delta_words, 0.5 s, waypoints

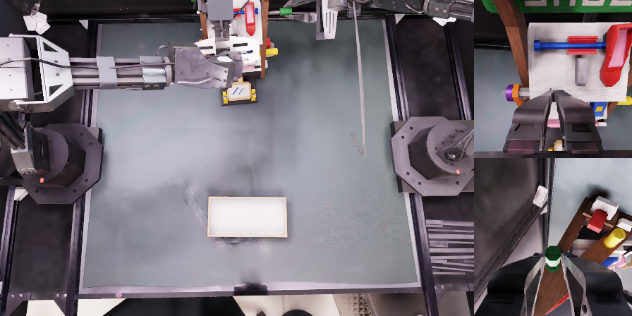R 127 656 501, -70 65 30, 8 49 -87, 16. L -35 657 415, -7 70 71, 100 0 9, 0. Camera 802, 0 98 21, 100 0 0

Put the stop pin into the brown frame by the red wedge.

R left 18 up 2 near 4 ccw 1 close 16 L left 1 down 3 away 1 tipnear 1
